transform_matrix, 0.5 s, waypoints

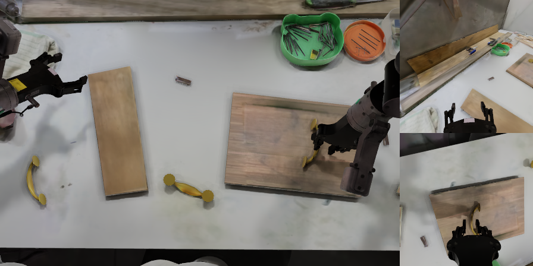R 392 -135 64, -21 15 -97, -5 99 16, 26. L 360 427 147, 74 -31 -59, -40 -92 -2, 71. Camera 141 43 866, 24 11 -97, 32 -95 -3
right matrix: -0.976 -0.045 -0.214 0.392 -0.078 0.986 0.147 -0.135 0.204 0.160 -0.966 0.064; gripper: 0.026
left matrix: 0.539 -0.401 0.741 0.360 -0.252 -0.916 -0.312 0.427 0.804 -0.019 -0.595 0.147; gripper: 0.071

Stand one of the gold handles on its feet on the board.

right matrix: -0.976 -0.047 -0.213 0.400 -0.079 0.986 0.146 -0.127 0.203 0.159 -0.966 0.039; gripper: 0.025
